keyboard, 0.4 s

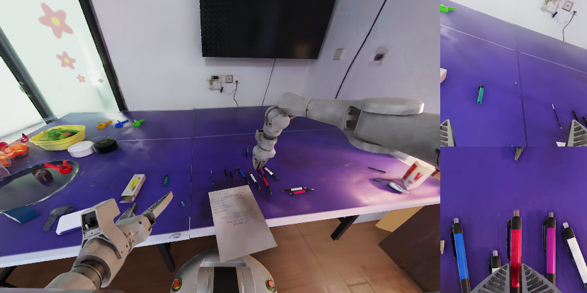R 209 547 634, -4 97 24, 99 0 16, 9. L -222 428 320, 2 40 92, 94 -33 12, 119. Base. Camera 610, 0 55 84, 100 -1 0

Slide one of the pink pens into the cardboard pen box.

R> d1 r3 x9 L> x2
